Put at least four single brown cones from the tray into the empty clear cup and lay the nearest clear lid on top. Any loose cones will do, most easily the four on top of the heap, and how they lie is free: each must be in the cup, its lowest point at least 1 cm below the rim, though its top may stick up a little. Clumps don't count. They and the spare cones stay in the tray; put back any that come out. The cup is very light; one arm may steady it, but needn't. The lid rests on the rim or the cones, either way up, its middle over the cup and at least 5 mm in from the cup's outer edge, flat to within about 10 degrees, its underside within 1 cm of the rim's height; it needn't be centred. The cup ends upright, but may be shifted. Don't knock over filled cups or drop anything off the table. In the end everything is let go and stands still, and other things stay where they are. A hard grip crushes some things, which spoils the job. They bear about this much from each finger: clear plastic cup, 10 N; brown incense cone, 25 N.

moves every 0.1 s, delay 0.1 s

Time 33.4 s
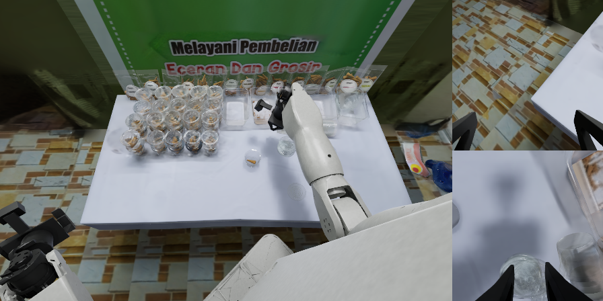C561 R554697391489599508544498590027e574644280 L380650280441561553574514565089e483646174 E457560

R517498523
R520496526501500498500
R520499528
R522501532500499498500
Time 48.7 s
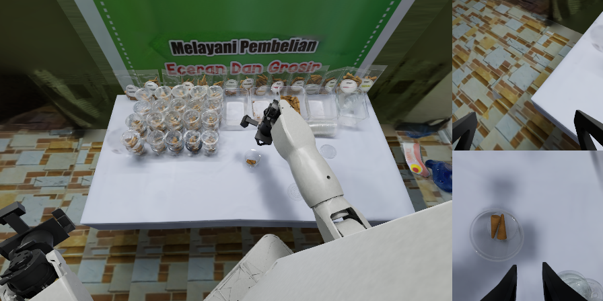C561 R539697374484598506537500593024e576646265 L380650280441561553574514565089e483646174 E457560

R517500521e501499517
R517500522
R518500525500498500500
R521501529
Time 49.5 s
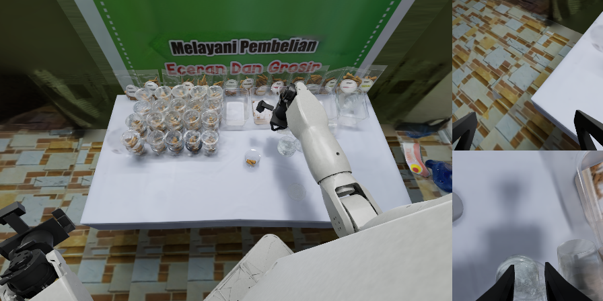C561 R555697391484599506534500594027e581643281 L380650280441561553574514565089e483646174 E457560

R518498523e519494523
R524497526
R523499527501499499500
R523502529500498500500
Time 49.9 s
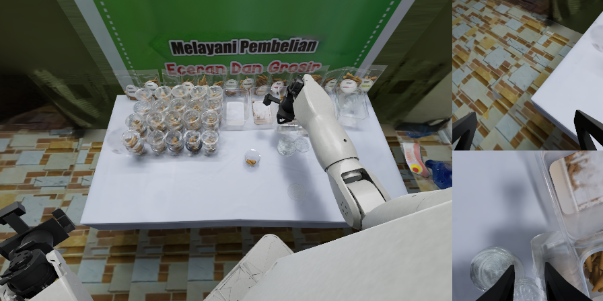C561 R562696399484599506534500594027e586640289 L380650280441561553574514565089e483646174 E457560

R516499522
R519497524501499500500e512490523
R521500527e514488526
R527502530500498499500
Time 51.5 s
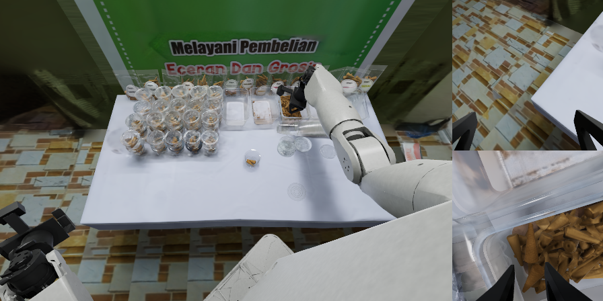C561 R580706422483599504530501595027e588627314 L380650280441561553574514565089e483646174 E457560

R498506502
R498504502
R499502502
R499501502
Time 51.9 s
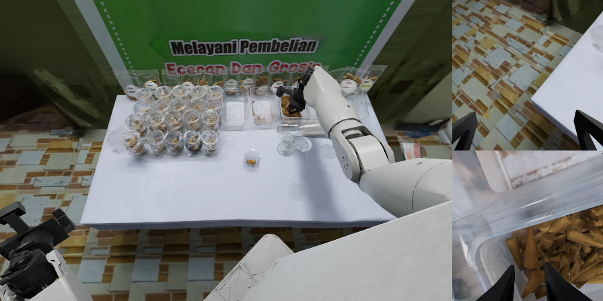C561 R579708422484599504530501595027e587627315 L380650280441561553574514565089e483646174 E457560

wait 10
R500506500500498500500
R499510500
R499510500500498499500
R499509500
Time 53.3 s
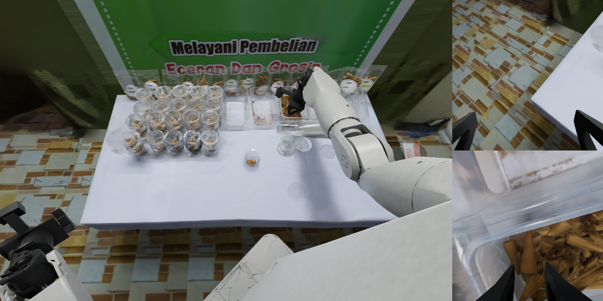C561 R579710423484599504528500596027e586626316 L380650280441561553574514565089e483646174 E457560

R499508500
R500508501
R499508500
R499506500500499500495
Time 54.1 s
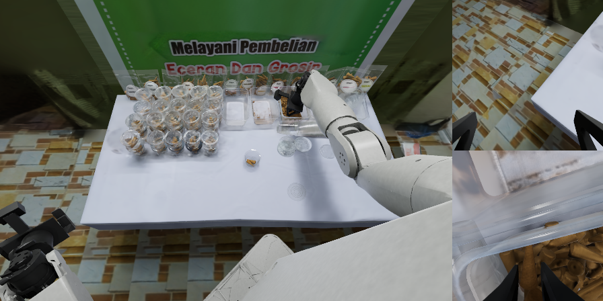C561 R578713423484599505526500596020e585625317 L380650280441561553574514565089e483646174 E457560

R500502499500500500494
R501503499499500500495
R500503499500500500495
R500502499500500500495
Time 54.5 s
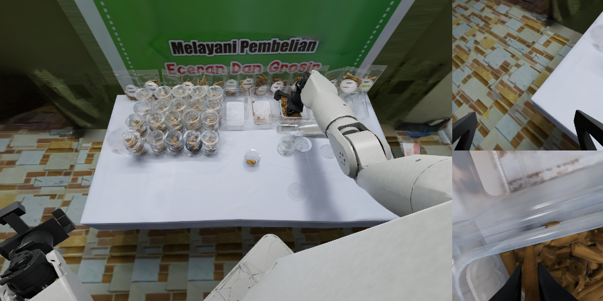C561 R578713423484599505526500596014e585625317 L380650280441561553574514565089e483646174 E457560

R500502499500500500506
hold
hold
R500502500
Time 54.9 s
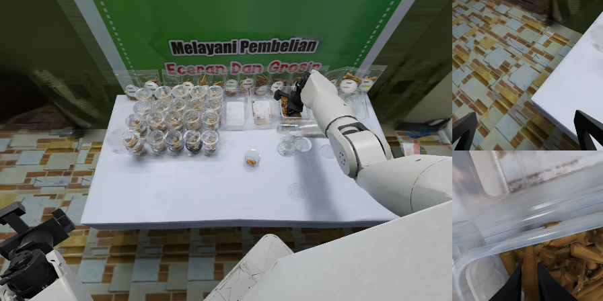C561 R578713423483599505526500596014e585625317 L380650280441561553574514565089e483646174 E457560

R500502500
R500502499
R500492499
R500482500
R501471501
R502468499
R494473489
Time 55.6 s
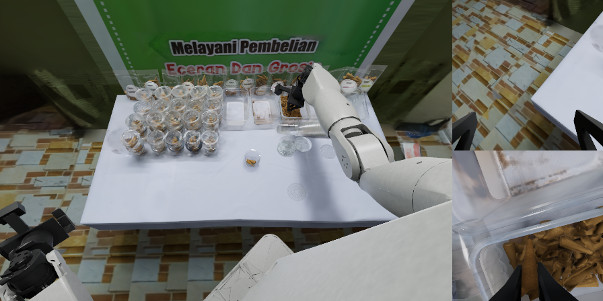C561 R577704424483598505526499597014e587627315 L380650280441561553574514565089e483646174 E457560

R486481478
R485492476
R481505470
R479508468
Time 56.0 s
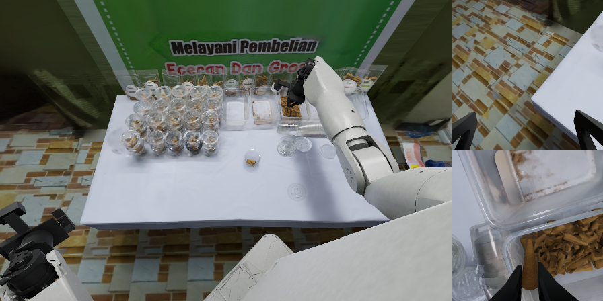C561 R573695418483598507527498596014e590631307 L380650280441561553574514565089e483646174 E457560

R475507466e508515471
R483507477e508509482
R487507477
R488504476
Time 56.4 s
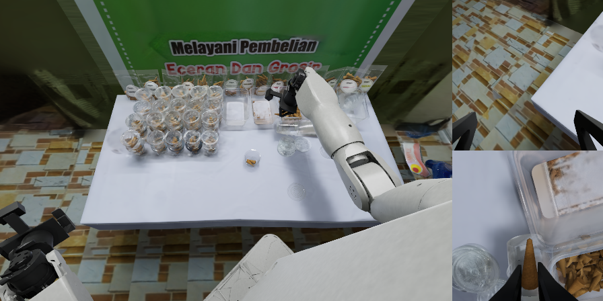C561 R564697407483598505525500597014e591636298 L380650280441561553574514565089e483646174 E457560

R478502471
R484507476
R483510474e505507483
R482507473499501500500e507507481
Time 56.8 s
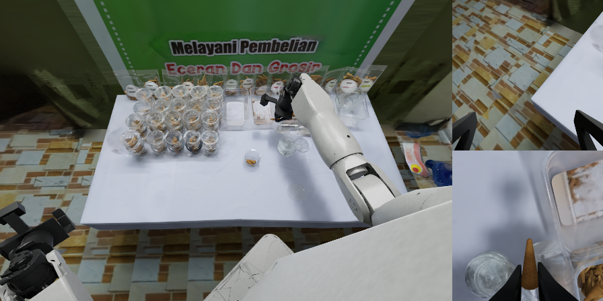C561 R558697399483598506526499597014e591639290 L380650280441561553574514565089e483646174 E457560

R480504469
R488503481
R484506477
R481506474
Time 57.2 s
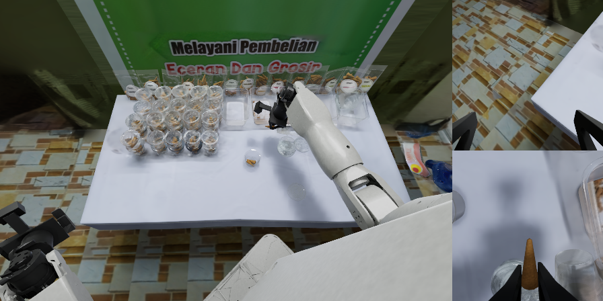C561 R552697390483598505526499596014e593641284 L380650280441561553574514565089e483646174 E457560

R477505468
R483507476
R484507476
R483505475
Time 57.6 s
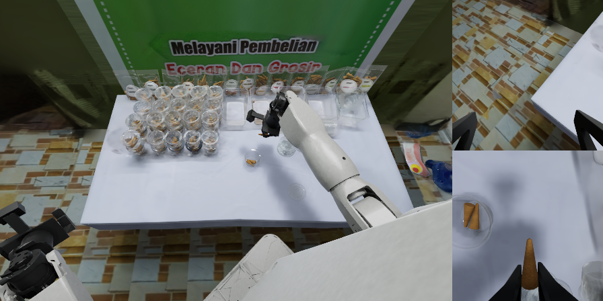C561 R544698381483598505526500597014e591643276 L380650280441561553574514565089e483646174 E457560

R481504471
R477508469
R479511471e482507475
R485510477e480507477
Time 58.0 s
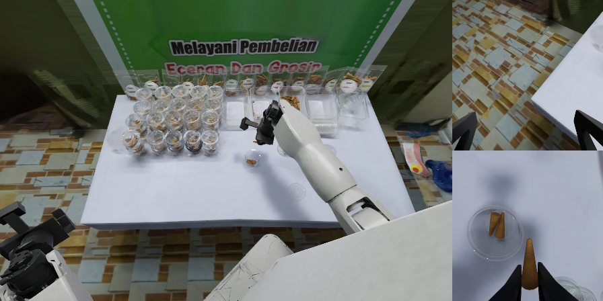C561 R538699372483598505526500596014e590645270 L380650280441561553574514565089e483646174 E457560

R489506485
R492508489
R496510493
R496511493e483504489
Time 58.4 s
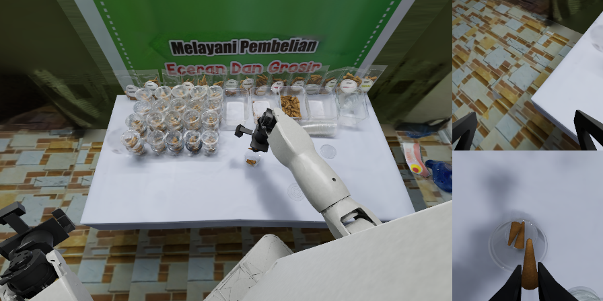C561 R533701366483598505527500596014e584646263 L380650280441561553574514565089e483646174 E457560

R494510491e480504487
R491509490
R493509493
R497509498
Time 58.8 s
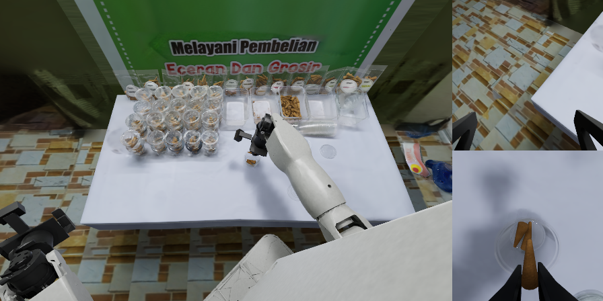C561 R533704363484599505527500596014e580647259 L380650280441561553574514565089e483646174 E457560

R499510500
R499509500
R498506500e491502498
R498503500e491502498
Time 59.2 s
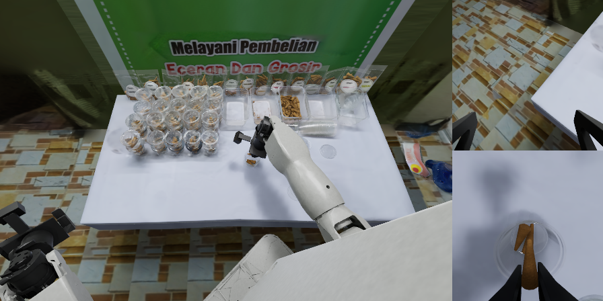C561 R532707362484599505527500596014e579647259 L380650280441561553574514565089e483646174 E457560

R497502499
R497501499
R499501500
hold
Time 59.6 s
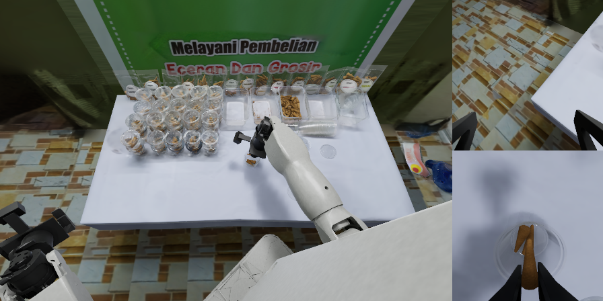C561 R532708362484599505527500596014e578647258 L380650280441561553574514565089e483646174 E457560

R499502500
R499502500
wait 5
R499508500
R499513501499501500500
R499515500
R500513500
R500510500
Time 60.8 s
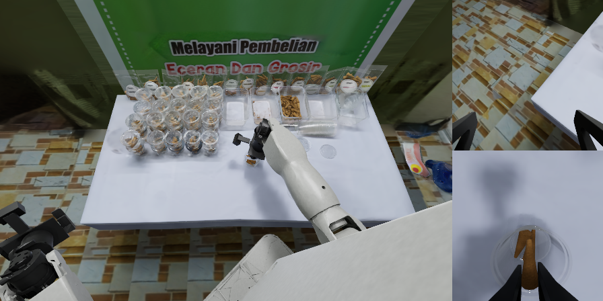C561 R532711362484599504527500596014e576647259 L380650280441561553574514565089e483646174 E457560

R500510500
R499509500
R500510501
R500507501
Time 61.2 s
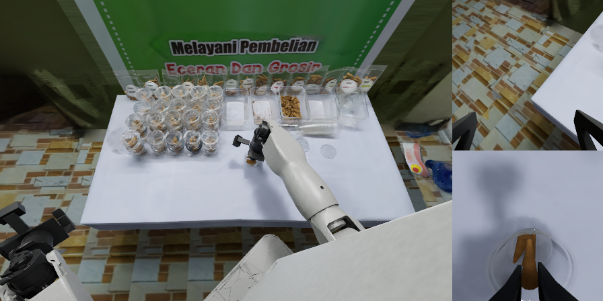C561 R531714362484599504527500596014e575647259 L380650280441561553574514565089e483646174 E457560

R500505500500500500514
R500503500500500500506
R500503501
R500503500 L500502500
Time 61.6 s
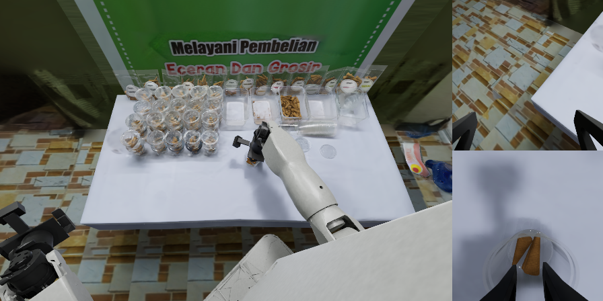C561 R532716362484599504527500596023e575647259 L380650280441561553574514565089e483646174 E457560

hold
hold
hold
hold
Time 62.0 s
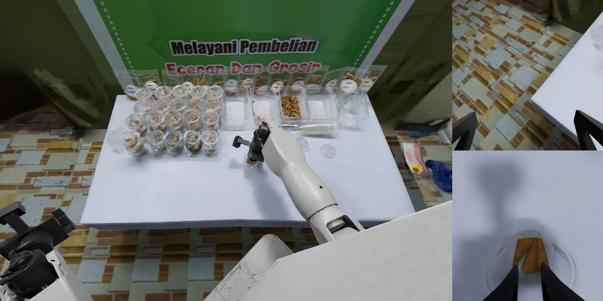C561 R532716362484599504527501596020e575647259 L380650280441561553574514565089e483646174 E457560

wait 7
R500490500
R500478500
R504462504
R507455508
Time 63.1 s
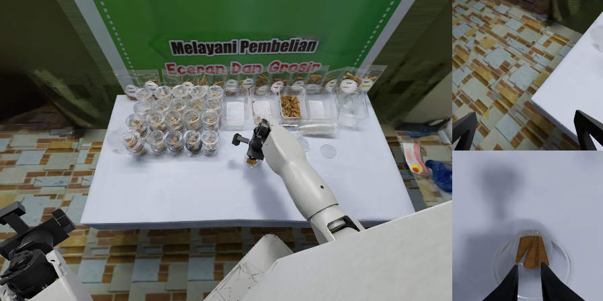C561 R530710362483598504527501596020e576647259 L380650280441561553574514565089e483646174 E457560

R519466518501503499500
R527480527501506498500
R530488529500507498500
R518493518500504498500
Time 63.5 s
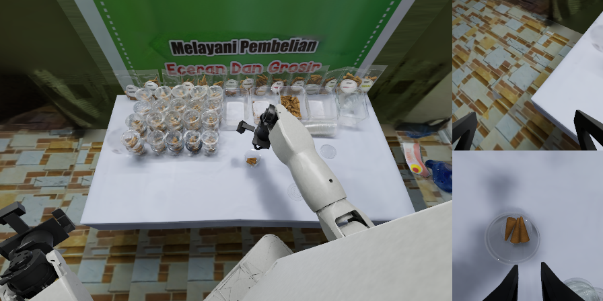C561 R536698368484599505531501595020e579646263 L380650280441561553574514565089e483646174 E457560

R516496520500504499508e494500514
R519500523499505499508e491500517
R523501529499507499505
R515500520499504499500
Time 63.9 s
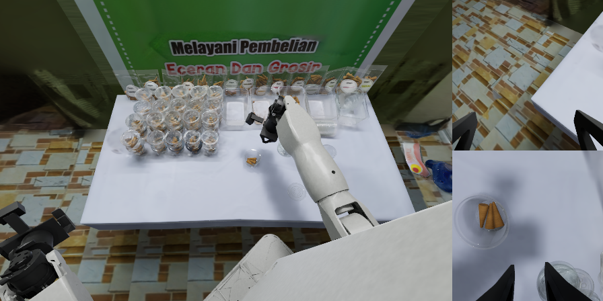C561 R545697376486599505538501592027e579646269 L380650280441561553574514565089e483646174 E457560

R518499522500504499500
R523500525500506499500
R528500530499508498500e495497524
R520498522500505498500e493498518
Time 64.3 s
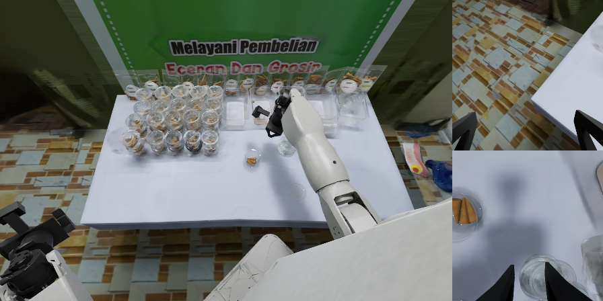C561 R551697383487599504543502590027e579645274 L380650280441561553574514565089e483646174 E457560

R516497523500505499500
R517499524500505500500
R525501529499507499500
R522497524500505498500
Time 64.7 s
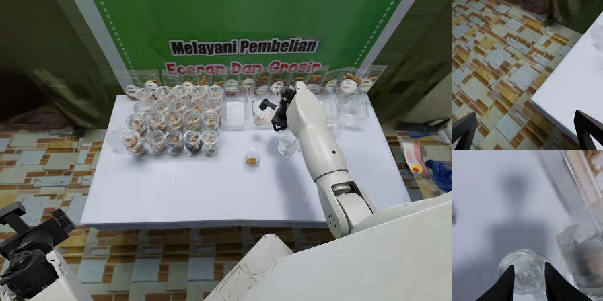C561 R559698392489599504551502586027e577643282 L380650280441561553574514565089e483646174 E457560

R521496525501505498500
R522498526500506499500e493493524
R525500530499507499500e491491529
R517498522500505499500
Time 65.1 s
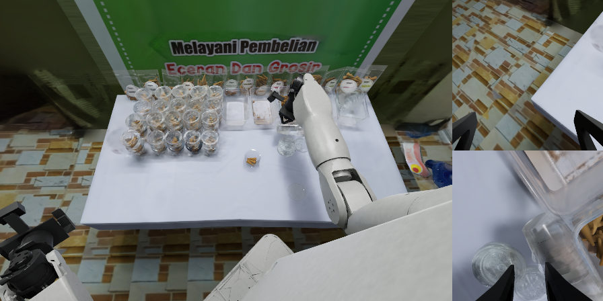C561 R569697402491600504558501582027e577640291 L380650280441561553574514565089e483646174 E457560

R517497524501504499500
R522500526500506499500
R525503528499507499500
R526502530500507499500
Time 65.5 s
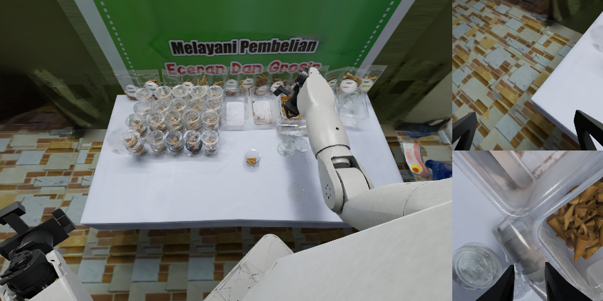C561 R576699410493600504563501578027e576636300 L380650280441561553574514565089e483646174 E457560

R522504527500505499500e494486529
R516507521500504499500e491487525
R507505513
R500508507
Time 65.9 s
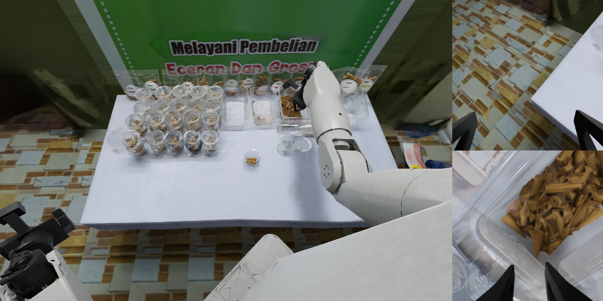C561 R585700419495600505569499573027e575631309 L380650280441561553574514565089e483646174 E457560

R503511505
R503512505
R505508506
R505504507
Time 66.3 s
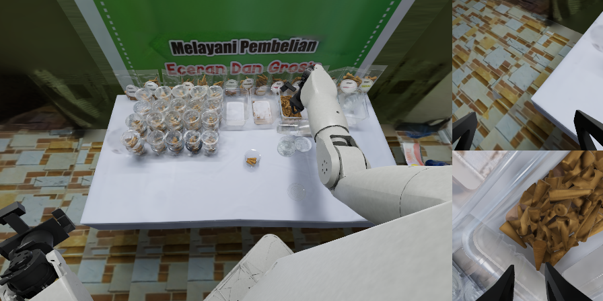C561 R584705420495600504568500573027e574630312 L380650280441561553574514565089e483646174 E457560

R504504505e494496507
R503506504e493497506
R499507503
R495507500
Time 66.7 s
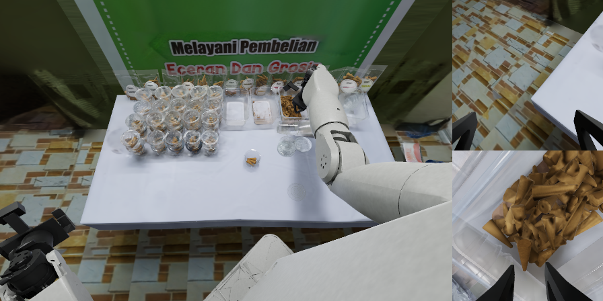C561 R587706422496600505569499572027e573628314 L380650280441561553574514565089e483646174 E457560

R497504500
R499502501
hold
hold
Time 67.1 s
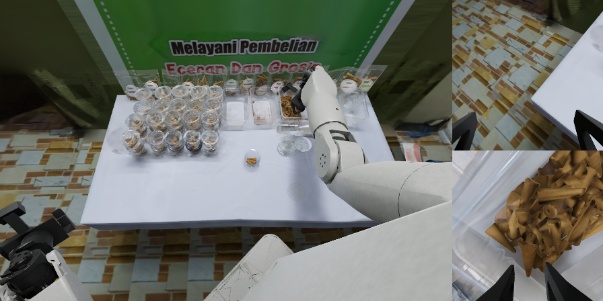C561 R586708422495600505569500573027e572628315 L380650280441561553574514565089e483646174 E457560

hold
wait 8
R499507500
R499511500
R499511500
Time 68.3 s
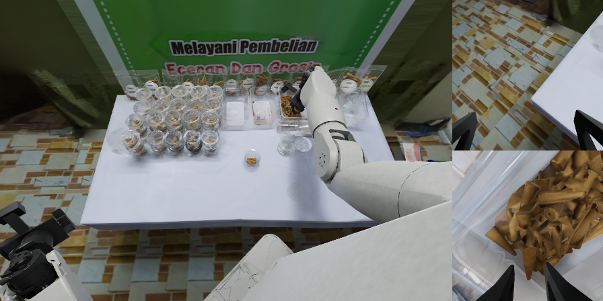C561 R585709422495600505568499573027e572627315 L380650280441561553574514565089e483646174 E457560

R499509500
R501508501
R502508502
R502508502
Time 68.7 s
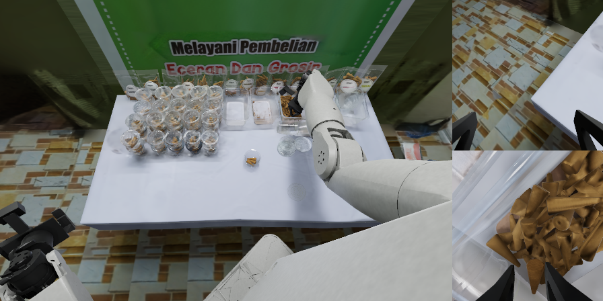C561 R584712421495600505568500573027e571626316 L380650280441561553574514565089e483646174 E457560

R502505502500501500495
R501503501500501500495
R502501501500501500492
R503501501500501500492
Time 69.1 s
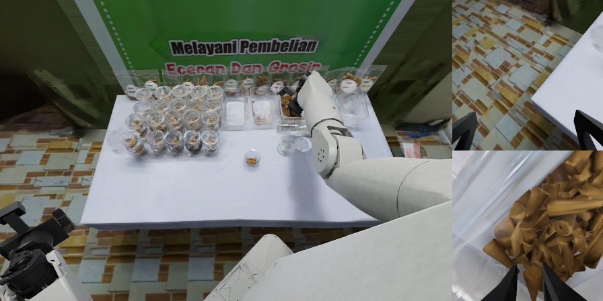C561 R584714422495600505568500573021e571626318 L380650280441561553574514565089e483646174 E457560

R502501501500500500492
R502500501500500500494
R502501501500500500495
R501501500500500500495
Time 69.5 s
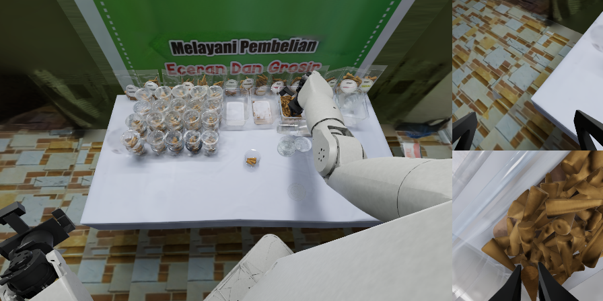C561 R585714422495600505569500573015e571625318 L380650280441561553574514565089e483646174 E457560

R501502500500500500495
R500502500500500500506
hold
hold
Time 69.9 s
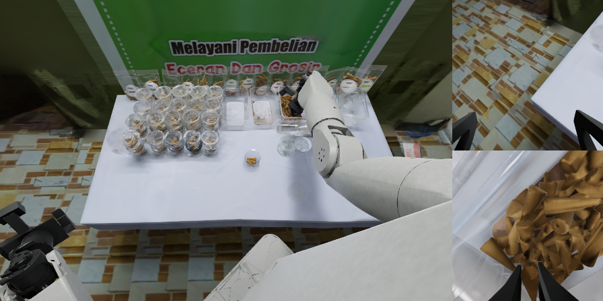C561 R585714422495600505569500573015e571625318 L380650280441561553574514565089e483646174 E457560

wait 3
R500491500
R500482500
R500471500
R500468498
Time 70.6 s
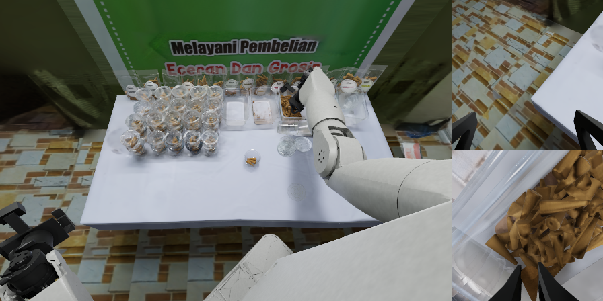C561 R584707423494600506569500573015e571626316 L380650280441561553574514565089e483646174 E457560

R490473484
R477480472500498500500
R468496464499496501500
R467509462499495501500
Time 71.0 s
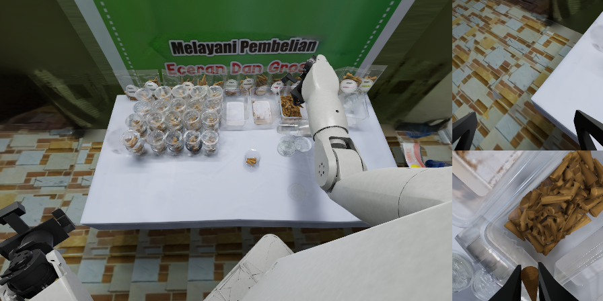C561 R580693420494600508568498573015e571631309 L380650280441561553574514565089e483646174 E457560

R472512464499496501500
R482509475e485512476
R481506477500497501500e483510478
R476505474500496501500
